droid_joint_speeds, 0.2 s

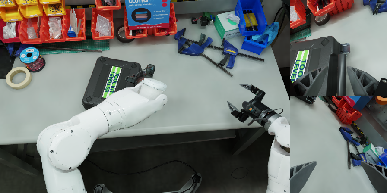R joints -94 -47 128 -102 -3 6 68, 491 -410 105, 83 36 -42, 55 -57 61, 84. L joints 141 85 -143 -84 -159 28 51, 587 -15 140, 64 6 -76, -29 -91 -31, 34. Camera 15 8 1124, 45 -3 -89, -11 -99 -2

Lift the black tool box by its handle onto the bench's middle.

[0.00, 0.00, 0.00, 0.00, 0.00, 0.00, 0.00, 0.00, -0.10, -0.40, -0.04, -0.86, 0.22, -0.57, 0.16, 0.58]
